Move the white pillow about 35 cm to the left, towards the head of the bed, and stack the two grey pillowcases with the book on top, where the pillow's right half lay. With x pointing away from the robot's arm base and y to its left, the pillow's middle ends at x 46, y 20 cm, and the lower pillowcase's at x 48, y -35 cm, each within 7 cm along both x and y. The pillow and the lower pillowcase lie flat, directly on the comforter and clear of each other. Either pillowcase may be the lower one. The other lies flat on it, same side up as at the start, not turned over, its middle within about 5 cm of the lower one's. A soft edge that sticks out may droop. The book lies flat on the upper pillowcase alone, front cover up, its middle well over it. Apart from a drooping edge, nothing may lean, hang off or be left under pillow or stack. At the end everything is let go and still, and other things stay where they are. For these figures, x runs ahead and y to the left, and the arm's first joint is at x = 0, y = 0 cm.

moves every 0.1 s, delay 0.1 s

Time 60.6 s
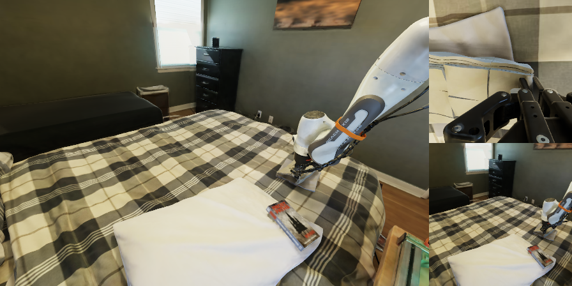C531 R612641410517598511423520439020e623487336

R497512504501498501524
R497511505502498501515
R497510506502498501505
R497509506
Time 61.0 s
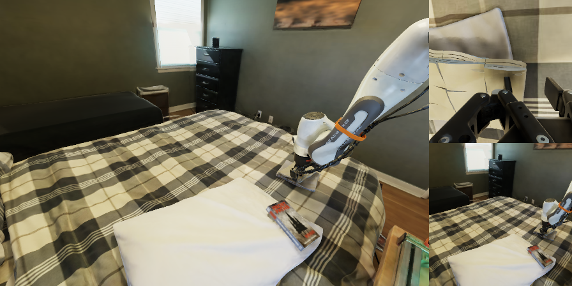C531 R612641410517598511424520439044e622487337

R497507506
R497506506
R497506506
R498506505
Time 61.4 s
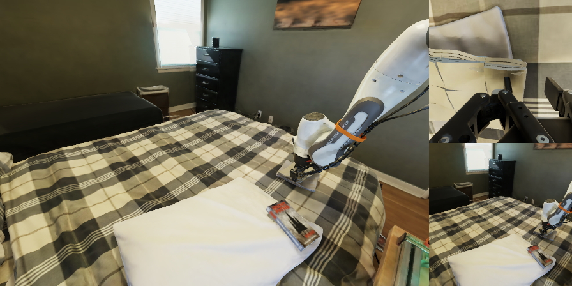C531 R611642410517598512424521438044e622488337

R498505504
R499503502
R499499500
R498496499
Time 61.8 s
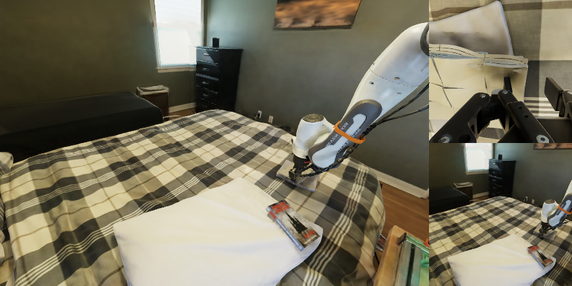C531 R611644411516598513424521438044e622489338

R495489496
R492483493
R489471490
R488459486
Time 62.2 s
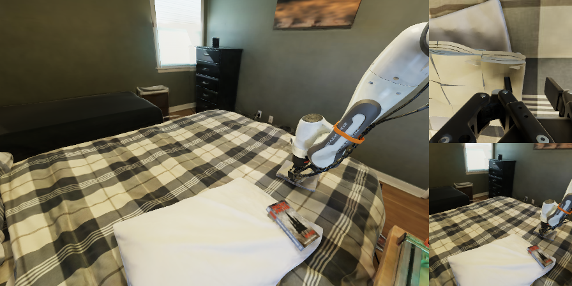C531 R609643412516598514425521438044e622488337

R490445483
R493434479
R496439478497502499500
R500449478496501499500
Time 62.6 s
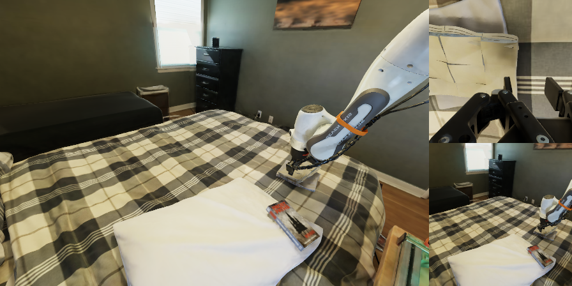C531 R604629412516597516424522439044e622482331

R504466479496499499500
R506481481496499500500
R507490482496499500500
R507494484496499500500
